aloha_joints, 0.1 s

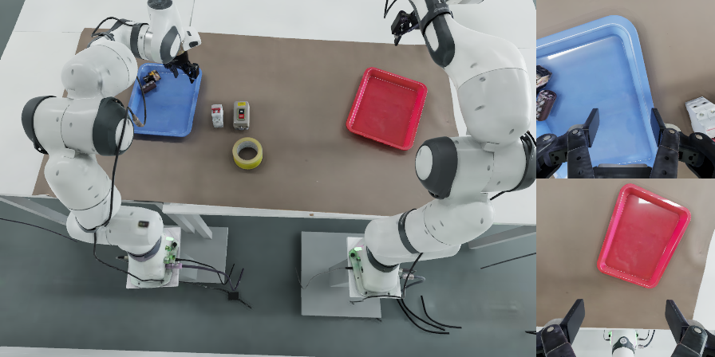R joints 0 0 -1 -86 -1 85 -1, 547 -411 386, -3 -1 -100, 2 -100 1, 88. L joints -7 12 -7 -111 3 125 6, 599 329 112, 2 4 -100, -30 -95 -4, 62. Camera -183 -6 1142, 35 0 -94, 4 -100 2
[-0.117, 0.205, -0.120, -1.939, 0.059, 2.175, 0.105, 0.70, 0.005, 0.001, -0.009, -1.492, -0.016, 1.491, -0.015, 0.99]

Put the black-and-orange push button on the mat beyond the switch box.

[-0.061, 0.246, -0.111, -1.877, 0.014, 2.145, 0.296, 0.70, 0.005, 0.001, -0.009, -1.492, -0.016, 1.491, -0.015, 0.99]
